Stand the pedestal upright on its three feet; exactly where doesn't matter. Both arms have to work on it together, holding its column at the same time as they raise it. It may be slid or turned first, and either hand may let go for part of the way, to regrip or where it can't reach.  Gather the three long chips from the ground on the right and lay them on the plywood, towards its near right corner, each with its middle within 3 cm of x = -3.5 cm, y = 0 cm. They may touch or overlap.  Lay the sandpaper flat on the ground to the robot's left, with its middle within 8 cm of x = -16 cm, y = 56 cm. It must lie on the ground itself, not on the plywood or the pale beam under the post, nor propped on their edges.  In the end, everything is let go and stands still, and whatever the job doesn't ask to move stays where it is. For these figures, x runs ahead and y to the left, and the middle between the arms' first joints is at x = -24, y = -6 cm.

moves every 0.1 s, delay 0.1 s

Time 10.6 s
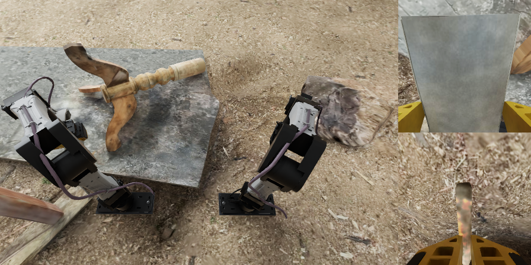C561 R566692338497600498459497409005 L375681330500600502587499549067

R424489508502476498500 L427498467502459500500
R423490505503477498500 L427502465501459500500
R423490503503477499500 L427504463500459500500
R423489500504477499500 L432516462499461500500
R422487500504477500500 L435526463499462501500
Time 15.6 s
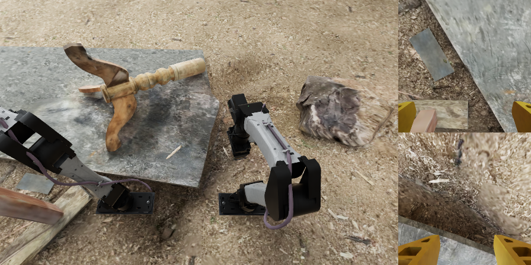C561 R536688331500600504517504402045 L347660332483598505565508576084

R579506481502511498500 L545442546500533521500
R577506478501509497500 L550445542500532521500
R577506480502508497500 L552447539500531521500
R577507479500508497500 L555451536500530521500
R577508478499508497500 L557454534501529522500
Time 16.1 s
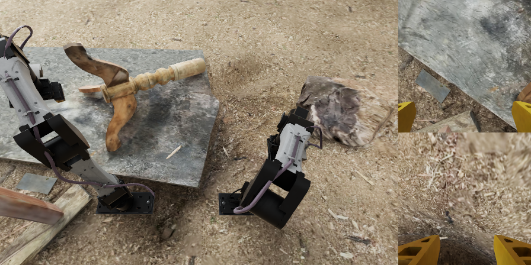C561 R571692323504600505489505401045 L369644355467593516590526536084

R579505482500509495500 L559458532500528522500
R584500485501510493500 L559461531501527522500
R586500486500511492500 L559467530500526522500
R587501486499513492500 L558475530499525521500
R587501490498514491500 L556486534498525520500
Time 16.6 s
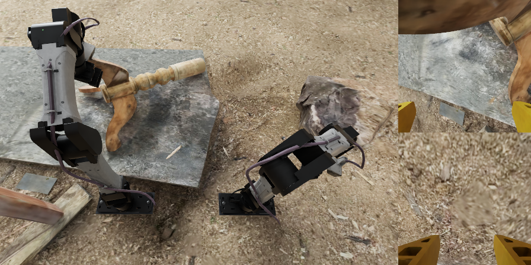C561 R603698315508600501469504405045 L399635372457584532588548493084

R588502492497516491500 L554499537495524519500
R589503498495517490500 L550514541494524517500
R590504502494519490500 L548522543494524515500
R586505508494520490500 L541533540492523512500
R581505510494520490500 L536546538489523510500
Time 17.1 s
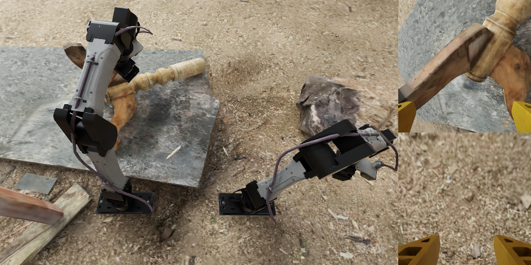C561 R642703316519598492452502413045 L428642392456577546565562457084

R571506510494520491500 L529554535488522507500
R564507511494518492500 L525556532488521505500
R555508509495516493500 L523552527489519503500
R548509508496514493500 L522549524490518501500
R537510503497512494500 L521542519492516500500
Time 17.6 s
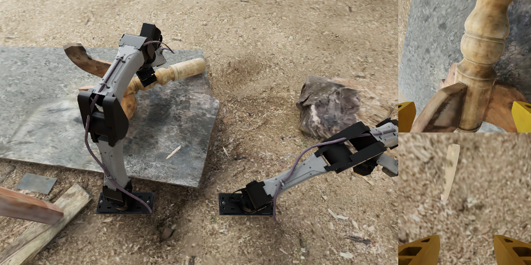C561 R665709320521596480437498422045 L437662405462580546549560436084

R529510499498510495500 L521537516493515500500
R518505497499507496500 L515530513495512500500
R511500497500505497500 L510526511497509500500
R507496497500504497500 L504517506497505500500
R506495497501503497500 L501509502497503500500
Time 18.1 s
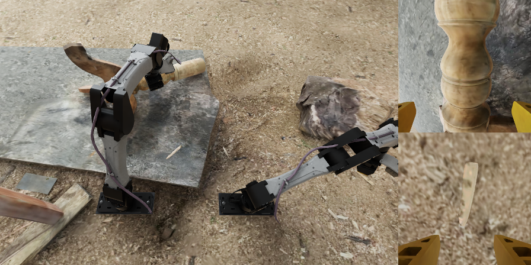C561 R673713321522595476432498427045 L443676412468582547537557426084

R505496497500503498500 L501503501
R503497497500503499500
R503496498500503499500
R504497498501503498500
R505498498501503498500
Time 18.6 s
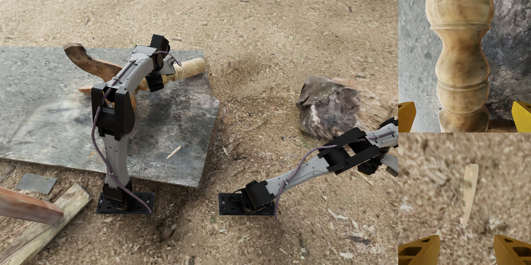C561 R673713321522595476432498427045 L443677412469583546535556425084

R503498498
R503498498 L500498502
R503498498 L499497502
R503498498 L499496502
R503498498 L500496502
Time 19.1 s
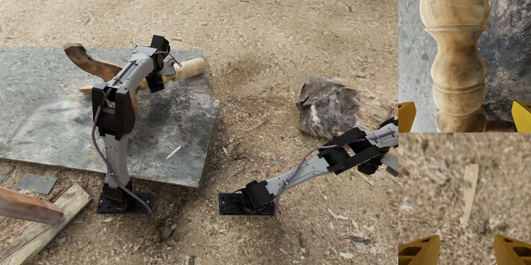C561 R673712321522595476432498427045 L444678412469584545535554424084

R503498498 L500496502
R503498498 L500496502
R503498498 L499496502
R503498498 L499496502
R503498498 L500496502
R505507495499502499500 L496505507501499499510
R507515492 L492514513500499498510
R508521489498500500500 L489523517499499498505
R507525486497499501500 L485527518498498498500
R505526483496499502500 L484525518498498498500
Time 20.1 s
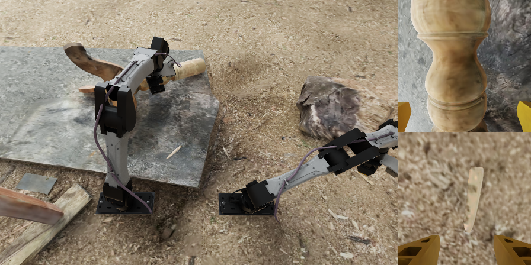C561 R675716321524594476431499427045 L443684415470585544536552423093

R504526484496498502500 L486523519499499497500
R503524485496498502500 L487521519499499497500
R501524486496498503500 L487521519
R498523487496498504500 L489520515499500498500
R496522489497499504500 L491519510498500498500
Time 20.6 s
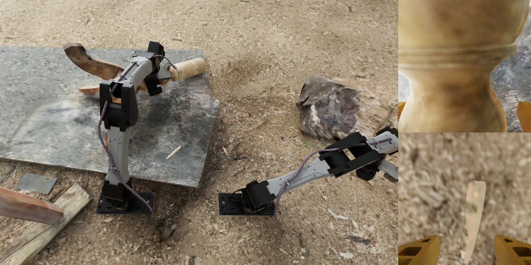C561 R677723318524594474432497427045 L438696421471587539539548422093

R496518491498499504500 L494509507
R496517492498499504500 L495505505
R496516492498499504500 L494505502
R496516492498499503500 L493504501
R496516492498500503500 L493504501
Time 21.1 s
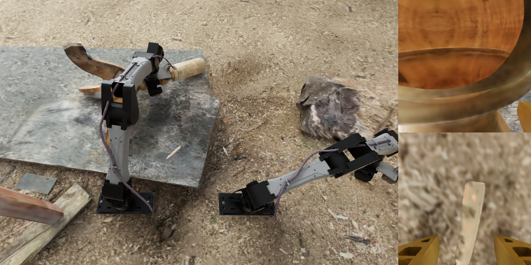C561 R677725317523594473433495426045 L438698423474588539539547421093

R496516492498500504500 L493504501
R495516492498500504500 L493504501
R496515493498500504500 L493504501
R495516493498500504500 L493504501
R496515493498500503500 L493504501
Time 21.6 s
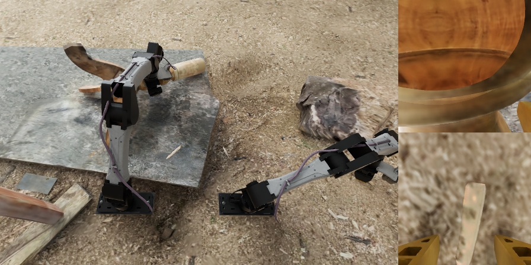C561 R677725317523593473433495426045 L438698423475588539539546420093

R495516493498500503500 L493504500
R495516493499500504500 L493503500
R495516493499500504500 L493503500500498502500
R495516493499500504500 L493503500500498502500
R495516493499500504500 L494503500500498502500
R495516493499500504500 L494503500500498502500
R495516493499500504500 L493503500500498502500
R495516493499500504500 L493503500500498502500
R496516495499500504495 L493503500500498502495
R497517497499500504495 L494503500500498502495
R497517498499500503490 L493503500500498502490
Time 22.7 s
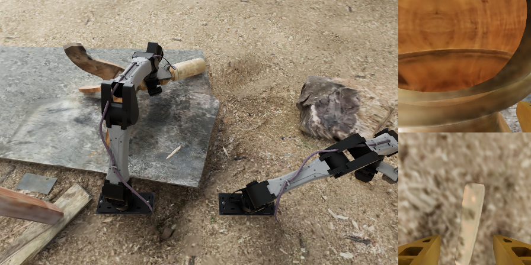C561 R677725317523593472433494426043 L438698423475589539539546420090

R497516498500500503490 L494503500500498502490
R496517499500500503490 L494503500500498502490
R496516501501500503490 L494503500500498502490
R496517501502500503490 L494504499500498502490
R497517502503500503490 L495504497499497502490
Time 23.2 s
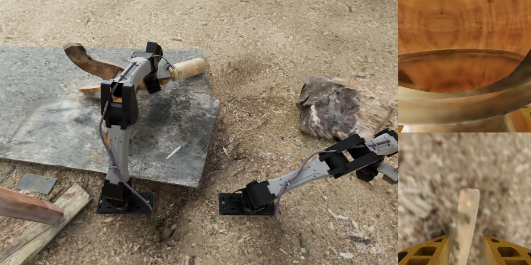C561 R677725315523592469433492427025 L437698424476588540539547421073

R496517503503500503490 L496505496498497502490
R496517503503500504491 L496505497499497502495
R496517504503500504492 L496505497499498502495
R496517504503499504493 L496505496499498502495
R495517504504499504495 L496505496499497502505
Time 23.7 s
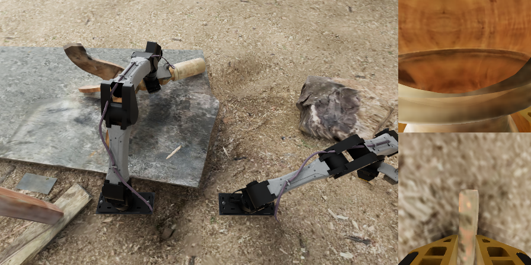C561 R678725315523592468432491427013 L437698424476588540539547421071

R495517504504499504495 L496505496498497502500
R495517504503500504505 L496505496498498502500
R500501503502500500500 L497490496502504498490
R505485502501500497500 L499475495505511493490
R494468509502498496500 L497465488506520488490
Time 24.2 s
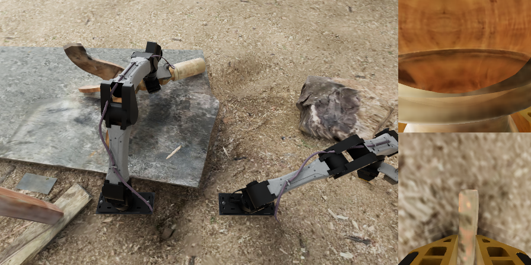C561 R678725315523592468432491427013 L437698424477588542539547421071

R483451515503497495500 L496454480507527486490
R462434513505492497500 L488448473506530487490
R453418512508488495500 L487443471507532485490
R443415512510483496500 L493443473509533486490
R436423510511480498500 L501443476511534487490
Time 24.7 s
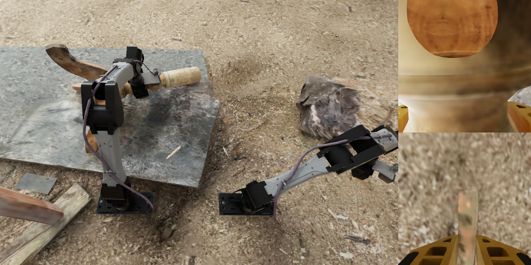C561 R663714314521593471437490423013 L426698415492591541527541413071

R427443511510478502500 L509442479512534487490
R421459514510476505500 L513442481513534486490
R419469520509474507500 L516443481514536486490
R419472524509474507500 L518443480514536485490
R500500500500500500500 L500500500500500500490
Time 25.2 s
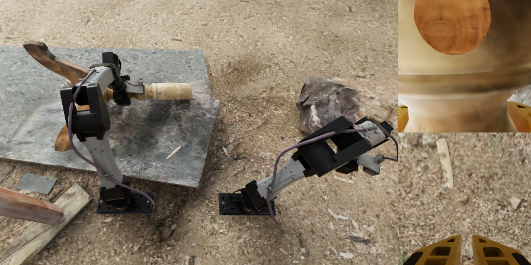C561 R629697317519597486463494407008 L412697402503594535504535406071

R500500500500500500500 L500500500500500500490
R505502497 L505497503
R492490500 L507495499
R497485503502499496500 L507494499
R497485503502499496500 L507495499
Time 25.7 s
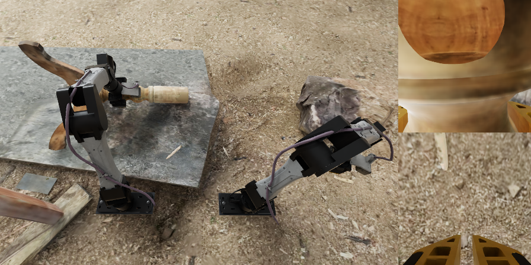C561 R629700316514598484462490408008 L411698402503594535503535406071

R507488502504498498538 L512494497503504500490
R517492501505497500538 L517494495506507502490
R529496502508496502518 L523495492508512504490
R538501501509496504500 L528494489510515505490
R539503501510495506500 L532493486509519505490
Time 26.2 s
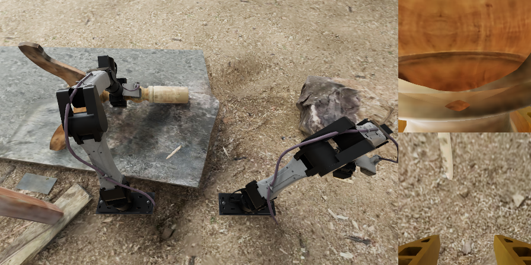C561 R635702315512598487463492407045 L410699403499591541503541409070

R539503503511494506500 L536494484507522505490
R538500505511494504500 L534497486503522504490
R535499506511494503500 L533499489501521503490
R523494507509495501500 L532501490500521502490
R513490508507496499500 L532501490499520502490
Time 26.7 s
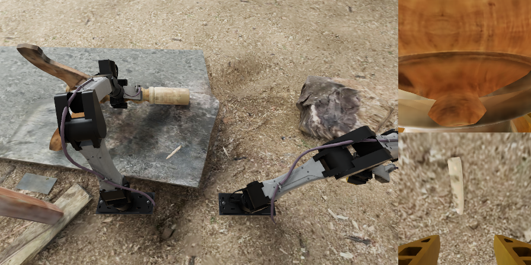C561 R649708312501600495466496406045 L411697401496587549500549413070

R506487508505497498500 L532501490499520502490
R506486508504498497500 L531501491499520502490
R505488507504498497500 L531501491499521502490
R504488506504499497500 L532501491499521502490
R504488506504499497500 L532501491499520502490
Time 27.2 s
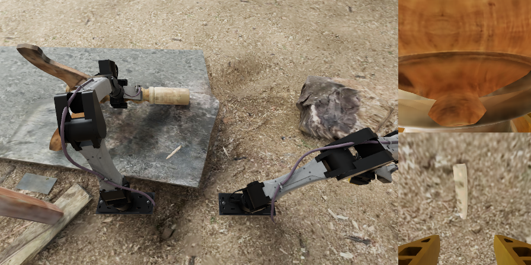C561 R650708313500600497468497405045 L411697401496587549500549413070

R503488506503499498500 L531501491499520502490
R503488505503499498500 L531501491499520502490
R504488506503499497500 L531501491499521502490
R504488506503499497500 L531501491499520502490
R504488506503499497500 L531501491499520502490
R504488506503499498500 L532501491499521502490
R504488506503499498500 L531501491499520502490
R504489506503499497500 L532501491499520502490
R503491505503499498500 L532501491499521502490
R502491504503499498500 L531501491499520502490
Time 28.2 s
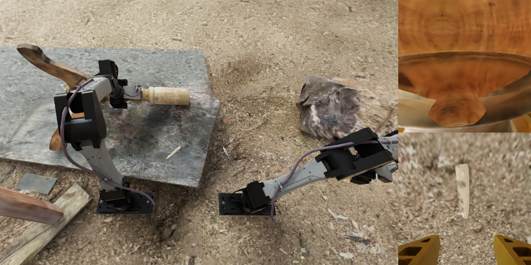C561 R651707313501600497468498405045 L411697401496587549500549413070

R502491504502499498500 L531501491499520502490
R502491504502499498500 L531501491499520502490
R502491503 L532501491499520502490
R502491504502499498500 L531501491499520502490
R502491504 L531501491499520502490
R502491504 L531501491499520502490
R502491504 L531501491499520502490
R502491504502499498500 L531501491499520502490
R502491503 L531501491499520502490
R500500500500500500500 L500500500500500500490
hold
L502500500
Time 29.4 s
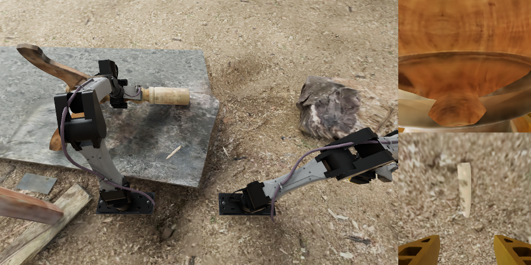C561 R650707314500600498469499405045 L411697401496587549500549413070

L505499500
L505499500
L505499500501502500524
L505499500501502500524
L506497499501502500515
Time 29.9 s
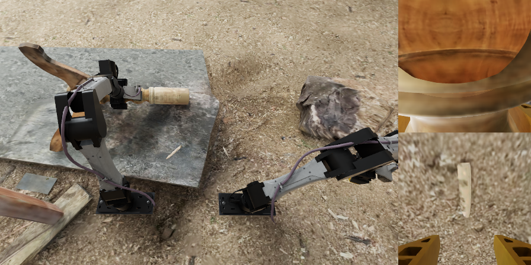C561 R650707314500600498469499405045 L411698402495588548501548412093

L507496499
L507496499
L507496499
L507482493
L507468488
L506446478501501500500
L505422476506500500500
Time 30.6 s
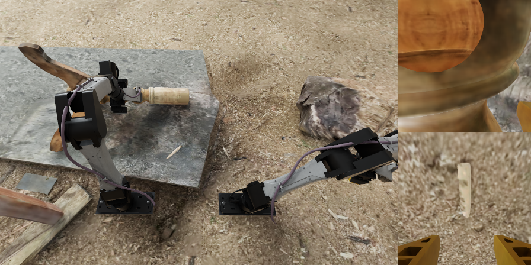C561 R650707314500600498469499405045 L411698398496590543501543410093

L506408472508486496500
L508410471509471491500
L509434483510455486500
L511456490509444481500
R501509500 L515473495509438479500
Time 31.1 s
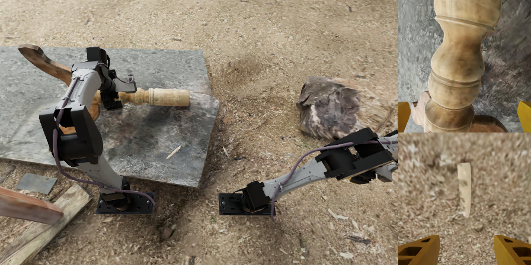C561 R650707314500600498469499405045 L411675386490591541530542414094

R502518500 L514478498511434479500
R501526499 L513481502514432480500
R497533497499499504500 L513486503515431480500
R493538495499499506500 L513491504516431481500
R494538494499499506500 L513493504518431482500
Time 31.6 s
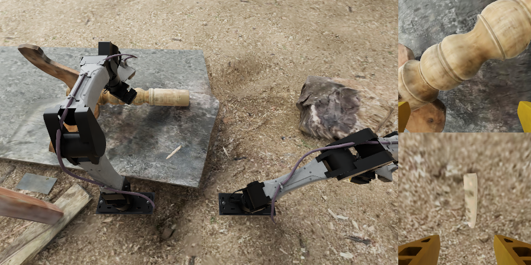C561 R653711314503600499469500405045 L416672386478591536589533468094

R494534494499499505500 L513492506521431483500
R495532494499499504500 L512491506523431484500
R494530494499499504500 L512490507525431485500
R493529494499499504500 L512491507527432486500
R491527493498500505500 L512491508529434488500
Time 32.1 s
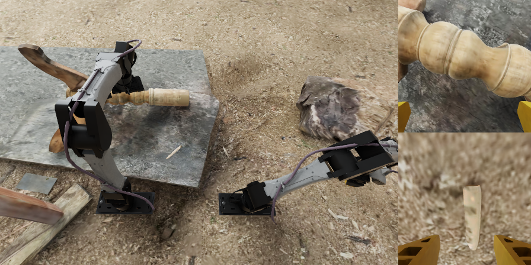C561 R654719314502600499470500405045 L420673388466589530585515551094

R489526493498500506500 L512491508530437489500
R488525493498500506500 L510491508529443491500
R488524493499500506500 L508491508528448492500
R490520494499500505500 L506492508526455494500
R491517494499500505500 L506494508524460495500
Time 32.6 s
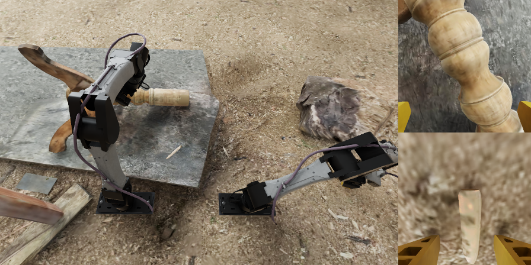C561 R653724313499600498470498405045 L422675392453585526523484596094

R492515495499500504500 L502498509516470497500
R493513495499500504500 L498502510510478498500
R493512495499500503500 L499499508507487499500
R493512495499500503500 L501494504505493499500
R493513495499500503500 L501489501504497500500
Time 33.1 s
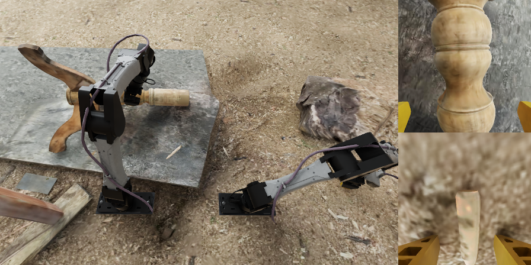C561 R653725313499600498470498405045 L422679395449583522497473596094

R493513495499500503500 L502487501504498500500
R493512495499500503500 L501489500503499500500
R493512495499500503500 L501489500
R493513495499500504500 L501489500
R493512495499500503500 L501489500
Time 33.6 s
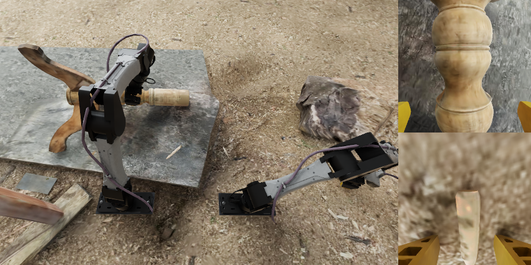C561 R653725313499600498470498405045 L422678395449583522495472596094

R493512495499500503500 L501489500
R493512495499500503500 L501490501
R493512495499500503500 L501491500
R493512495499500504500 L501490500
R492513496499500504500 L501491500
R493512496499500503500 L501491500
R493512496499500503500 L501491500
R493512495499500503500 L501491500
R493512496499500504500 L501491500
R492513496499500504500 L501491500
R493512496500500503500 L501492500
R493512496499500503500 L501493500
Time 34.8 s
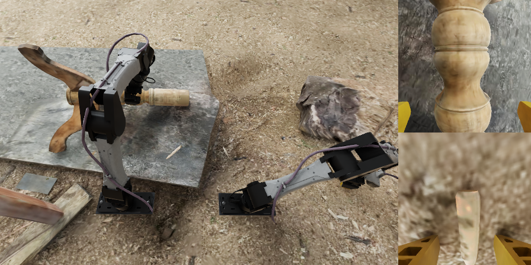C561 R653725313499600498470498405045 L422678395449583522495472596094

R493512495499500503500 L502494500
R493513495499500503500 L502494500
R493513495499500504500 L502494500
R493512495499500504500 L502494500
R493512496499500503500 L502494500
R493512495499500503500 L502494499
R493512495499500503500 L502494499
R493512495499500504500 L501494500
R493513495499500504500 L501495500
R493512496500500503500 L502494500
R495513497499500503495 L502495500
R495514498499500504495 L502495500
R496514497499500504490 L502495500
R496514497499500503490 L502495500
R496514497499500503490 L502495500
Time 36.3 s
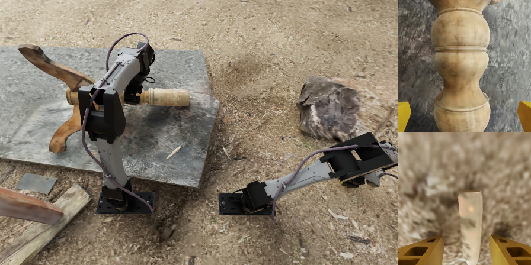C561 R653725314498600499470498405033 L422677395449583522494471596094

R494514496499500504490 L501495500
R495514496499500503490 L501495500
R495514496499500503490 L501495499
R494514496499500504490 L501495500
R494514496498500504491 L501495499
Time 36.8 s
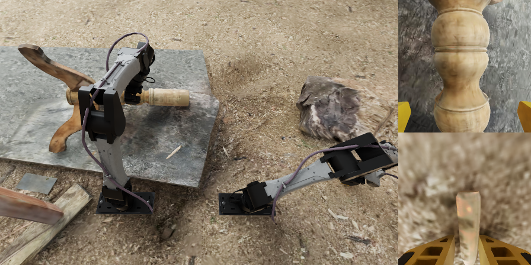C561 R653725314498600499470498405017 L422677395449583522494471596094

R495514496499500503493 L501495500
R495514496499500503494 L501495499
R494514496498500503495 L501495499
R494514496499500503495 L501495500
R494514496499500503505 L501495499
R500499499500500500500 L496505501499500500500
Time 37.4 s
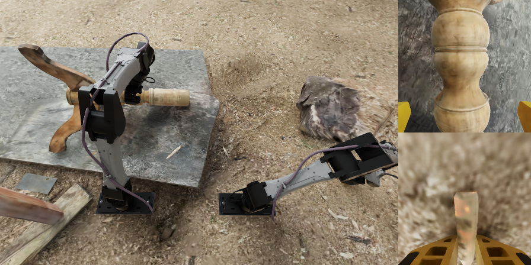C561 R653725314498600499470498405013 L422677395449583522494471596094

R505484502501500496500 L490515503497500500500
R500464503501499496500 L484524503494500500500
R494445504501498496500 L481533504491500500500
R480427508502495495500 L481542502488501499500
R470420511503493493500 L483544503488501498500
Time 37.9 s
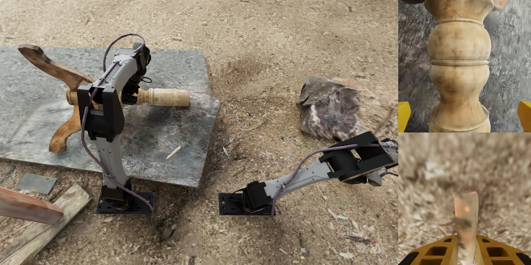C561 R651717313498600499470498405013 L417681396448583519492474596094

R448432517503489496500 L485541504489502498500
R434449520502487499500 L485540504490502498500
R423468521501485501500 L490536504491502497500
R420478521501485502500 L493532502492502497500
R418485522501485502500 L497523502494502497500
